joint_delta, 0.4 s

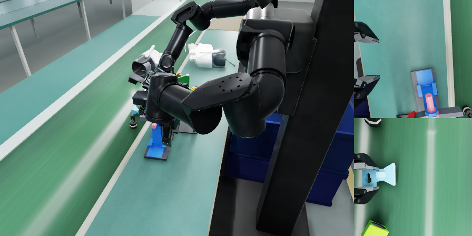R joints 102 -166 -46 -65 -142 4 -32, 539 -102 23, 43 2 -90, 5 -100 0, 31. L joints 0 80 -17 -124 144 56 66, 259 301 202, 3 -8 -100, -8 -99 8, 64. Camera 52 989 788, 21 -79 -57, -97 -26 0

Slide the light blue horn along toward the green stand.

R482513498470499499489489
